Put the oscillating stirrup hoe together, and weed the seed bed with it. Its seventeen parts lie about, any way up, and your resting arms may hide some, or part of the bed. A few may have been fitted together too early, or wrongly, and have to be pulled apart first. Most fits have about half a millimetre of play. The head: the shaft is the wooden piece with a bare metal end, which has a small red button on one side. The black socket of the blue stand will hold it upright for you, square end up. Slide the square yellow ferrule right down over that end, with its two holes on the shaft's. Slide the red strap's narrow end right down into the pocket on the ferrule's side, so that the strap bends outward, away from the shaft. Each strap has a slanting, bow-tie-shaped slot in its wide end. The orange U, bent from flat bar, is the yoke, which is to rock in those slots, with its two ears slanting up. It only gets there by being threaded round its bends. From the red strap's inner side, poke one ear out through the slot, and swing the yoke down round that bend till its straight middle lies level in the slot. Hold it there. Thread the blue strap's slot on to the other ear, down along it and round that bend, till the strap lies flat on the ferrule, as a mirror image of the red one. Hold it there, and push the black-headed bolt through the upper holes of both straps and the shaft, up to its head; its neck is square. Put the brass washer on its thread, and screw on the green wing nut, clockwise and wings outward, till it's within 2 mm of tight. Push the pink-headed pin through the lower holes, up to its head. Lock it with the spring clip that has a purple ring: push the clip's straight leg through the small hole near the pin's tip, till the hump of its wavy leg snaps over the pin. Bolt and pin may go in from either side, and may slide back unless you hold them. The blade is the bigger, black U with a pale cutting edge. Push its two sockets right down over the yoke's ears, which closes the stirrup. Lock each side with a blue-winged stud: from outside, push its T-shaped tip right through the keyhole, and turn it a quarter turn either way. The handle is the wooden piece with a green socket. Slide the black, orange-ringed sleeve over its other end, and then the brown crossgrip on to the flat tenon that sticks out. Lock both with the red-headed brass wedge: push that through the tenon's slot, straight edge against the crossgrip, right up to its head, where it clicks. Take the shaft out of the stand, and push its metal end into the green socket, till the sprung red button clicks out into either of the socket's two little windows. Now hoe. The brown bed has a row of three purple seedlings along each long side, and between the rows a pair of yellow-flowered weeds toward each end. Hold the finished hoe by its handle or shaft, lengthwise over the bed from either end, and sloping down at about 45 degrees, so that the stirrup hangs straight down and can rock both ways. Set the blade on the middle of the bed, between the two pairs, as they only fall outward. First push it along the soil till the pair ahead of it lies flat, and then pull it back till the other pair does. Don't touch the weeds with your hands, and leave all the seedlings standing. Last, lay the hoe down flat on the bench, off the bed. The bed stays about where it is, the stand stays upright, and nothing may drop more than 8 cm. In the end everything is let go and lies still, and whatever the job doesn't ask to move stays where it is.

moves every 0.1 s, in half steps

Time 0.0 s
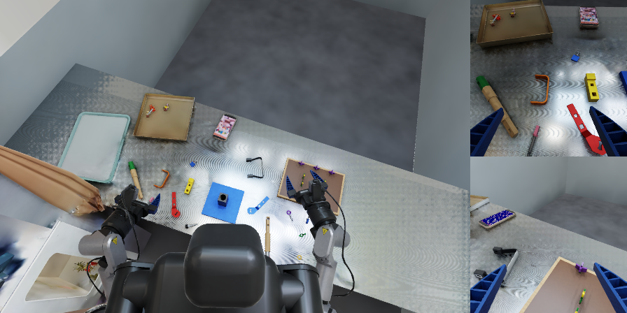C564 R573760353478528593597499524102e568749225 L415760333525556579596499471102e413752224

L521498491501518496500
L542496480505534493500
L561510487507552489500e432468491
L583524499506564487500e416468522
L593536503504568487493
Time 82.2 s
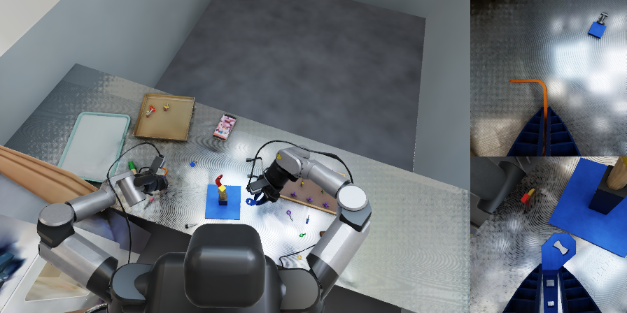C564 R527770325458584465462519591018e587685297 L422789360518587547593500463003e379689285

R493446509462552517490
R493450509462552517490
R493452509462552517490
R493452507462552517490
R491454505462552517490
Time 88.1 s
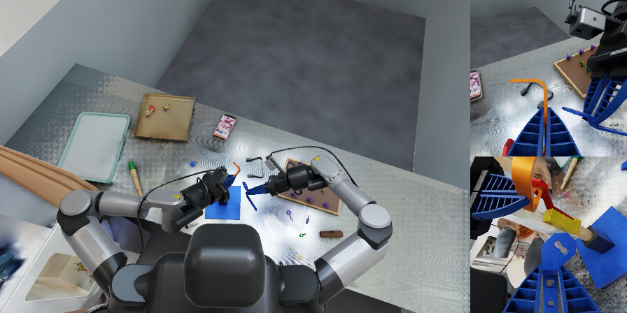C564 R516746327409538487524578558018e601688284 L504733339568547556565496424003e392693298

L493502507
L493502507
L497502505
hold
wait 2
L497502505
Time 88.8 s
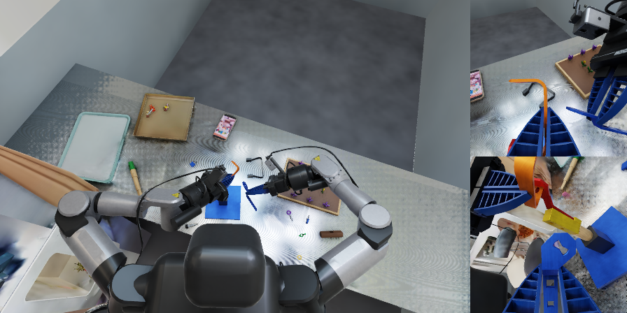C564 R516746327409538487524578558018e601688284 L503734340568547556565496424003e391693297

L493500507
L489500510
L489500510500498498498
L489502512
L488502514
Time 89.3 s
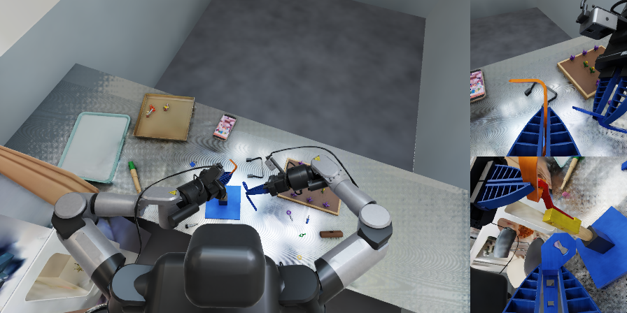C564 R516746327409538487524578558018e601688284 L501734343568547556566495425003e388693295

L491500509
L491496505509500491498
L490492503519500479498
L486498500519498475498
L486498498519498475498
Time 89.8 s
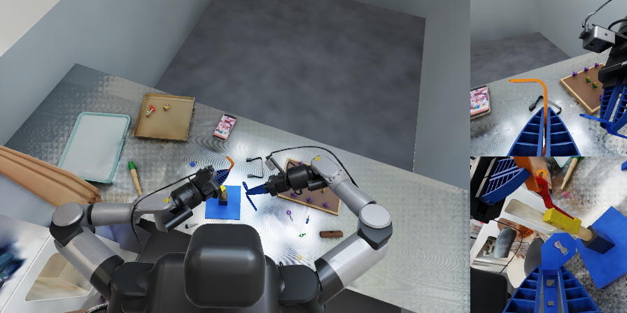C564 R516746327409538487524578558018e601688284 L498731344573528562565497424003e384701289

L492500499510498486498
L496506499
hold
hold
L504506499491500509498
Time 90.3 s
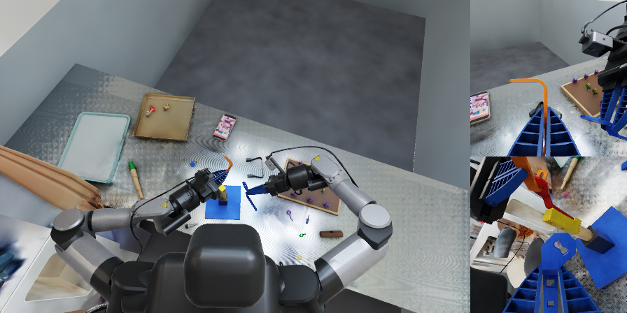C564 R516746327409538487524578558018e601688284 L498732344573526563566496425003e383705287

L508510499482500519498
L510508497483502523498
L511506494483502523498
L502500500499500504498
L496492503514500484498
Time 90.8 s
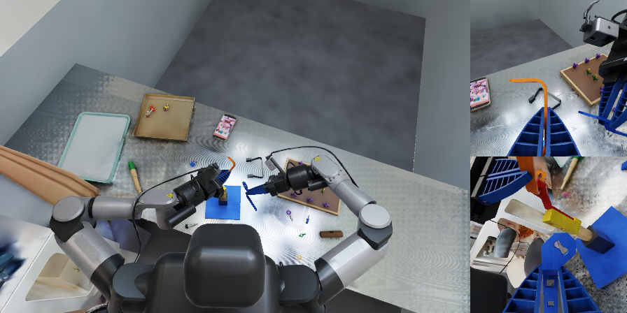C564 R516746327409538487524578558018e601688284 L499732344571538560566497425003e386696293

L488498500515500480498
L486496500517498479498
L492500499508498487498
L498506498
hold
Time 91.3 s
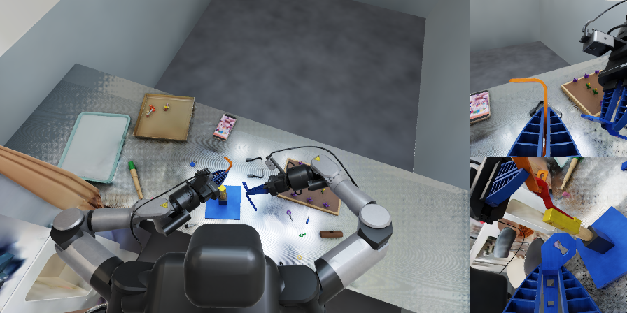C564 R516746327409538487524578558018e601688284 L497732344574524563566496425003e382706286

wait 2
L494498503501498496498
L487498506503494492498
L487502506501496494498
L491502505
L496502501507508507498
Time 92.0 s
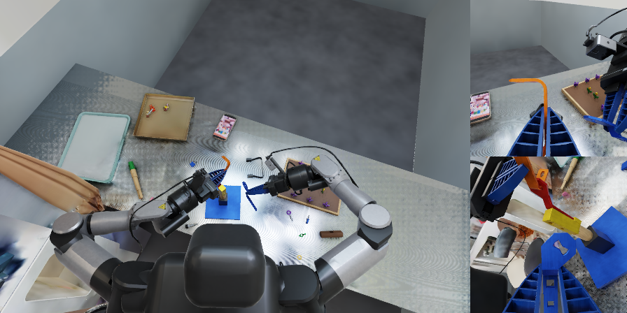C564 R516746327409538487524578558018e601688284 L496731345574521564566494425003e381708283

L499504496516516514498
L499504496519520518498
L499504496519522518498
L499504496518522516498
L497506496520520515498
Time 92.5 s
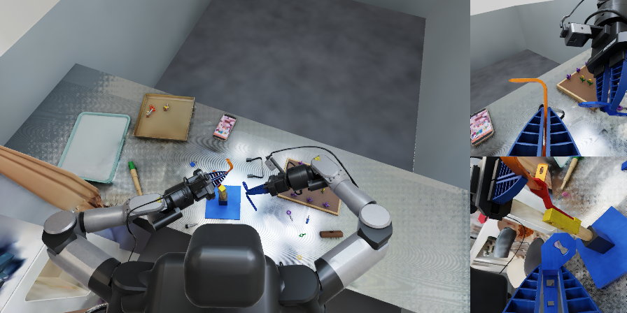C564 R516746327409538487524578558018e601688284 L496732342583522552549516414003e379702283

L497506496521520517498
L499506494519520518498
L498504498511512509498
L496502503
L497502505
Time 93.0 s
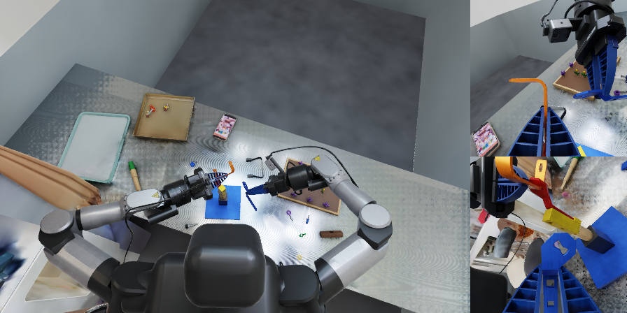C564 R516746327409538487524578558018e601688284 L497733341587523544537528412003e378698283

L497502505
L497502505
L499502504
L499502504
L497500505
L497502505
L496502503
L496500503
L497502505
L497502505
L498504500509508509498
L499506496516518516498
L499506494519522520498
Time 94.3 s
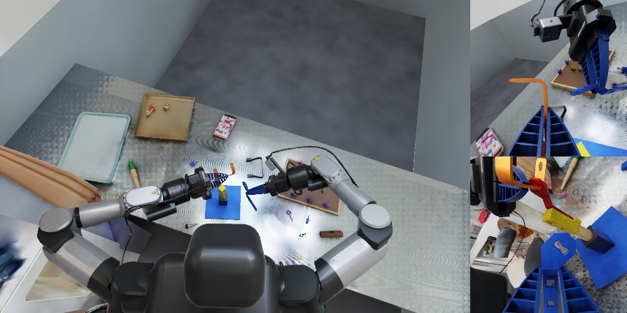C564 R516746327409538487524578558018e601688284 L497733340589527538527537411003e379695284

L499506494521522519498
L497506496523524517498
L497506494521524517498
L495506495521524519498
L495508495523526519498
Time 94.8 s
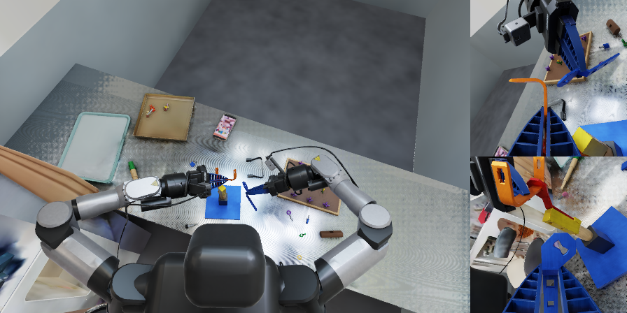C564 R516746327409538487524578558018e601688284 L496735338591536523499556417003e381688288

L495508497523526517498
L495508497523524517498
L495508497521524519498
L495508497521526519498
L494506499521524517498
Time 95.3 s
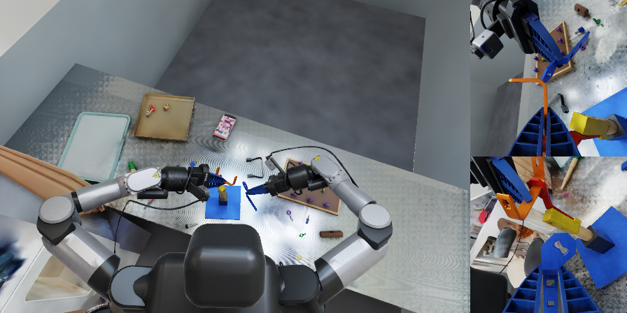C564 R516746327409538487524578558018e601688284 L495738336588547510471568433003e384683291

L494506499520522515498
L496504501514516510498
L496504501514516510498
L494506499518522514498
L496504499514516510498
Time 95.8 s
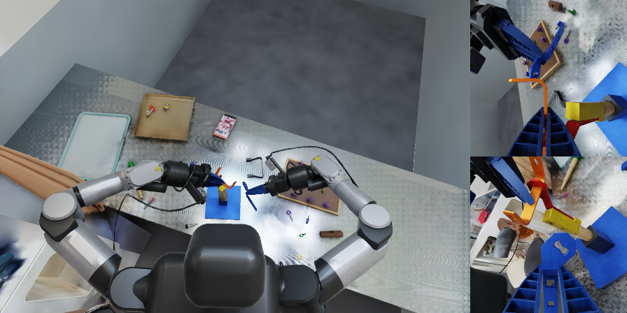C564 R516746327409538487524578558018e601688284 L494739336583556503453572450003e387681293

L498500502505506505498
hold
hold
hold
hold
R505476505505490493490
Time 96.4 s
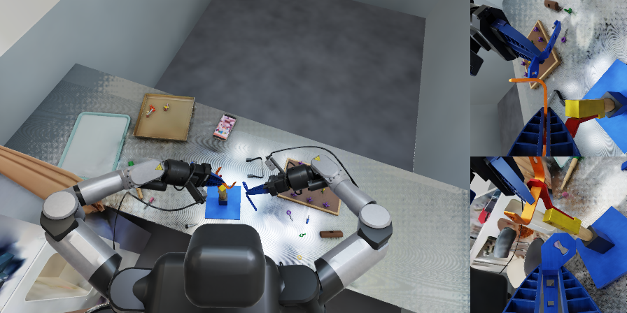C564 R516745327409539486524577559018e599687285 L493739336582557502451572451003e387680294

R510454511508478487490
R495426523518464481490
R483416527523456475490
R475424522521462479490
R474442516516468484490
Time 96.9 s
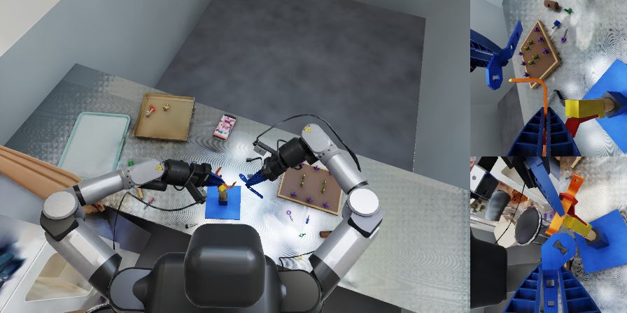C564 R515729331426558466516564575018e589678295 L493739336582557502451572451003e387680294

R475484497509480491490
R472512488505492495490
R486518486
R495506493
hold
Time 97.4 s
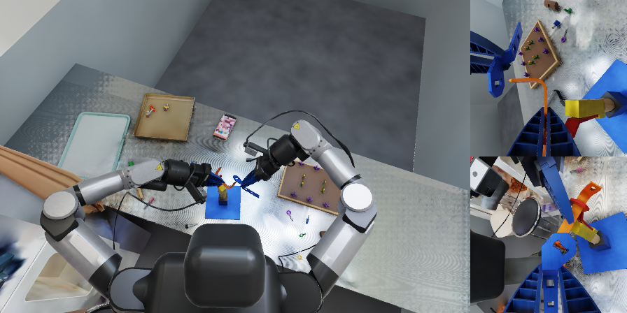C564 R510729329430561464513562578018e585675298 L493739336582557502451572451003e387680294

hold
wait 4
R500504498
R497508494502498498490
R495512493
R495508493
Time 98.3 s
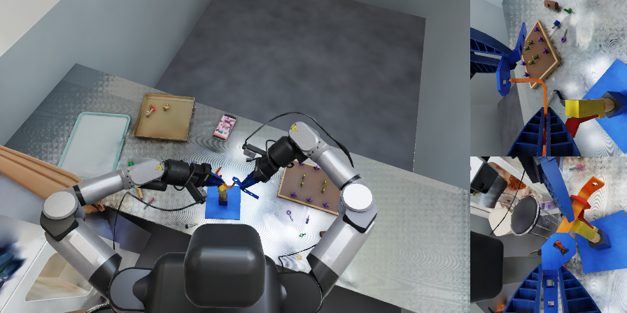C564 R510731328431562463513561578018e585675298 L493739336582557502451572451003e387680294

R497504496
Re498490498
Re498490500
hold
R500496502
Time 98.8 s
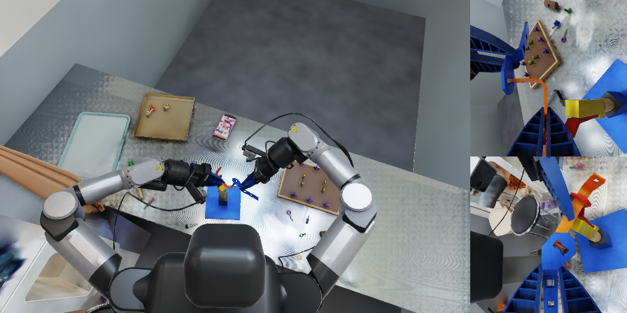C564 R510732328431562463514561578018e585675298 L493739336582557502451572451003e387680294

hold
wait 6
R495502497
R495504495500500498490
R495506495
R498506498
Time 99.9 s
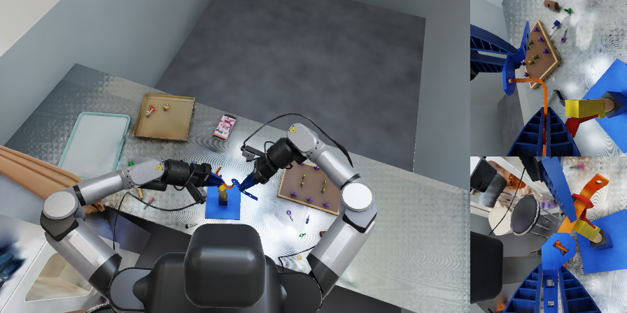C564 R509732327431563463514561578018e585674298 L493739336582557502451572451003e387680294

R497508496
R495508497
R497506496
R498504498e500490498
R498504498e500490498
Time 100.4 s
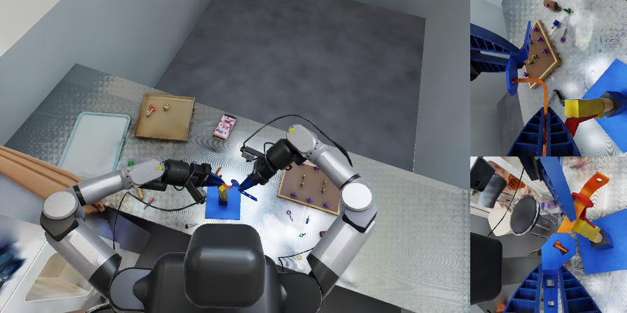C564 R509733327431563463514561578018e585674298 L493739336582557502451572451003e387680294

hold
hold
hold
R495506495
R491514491500500502490
R493510493
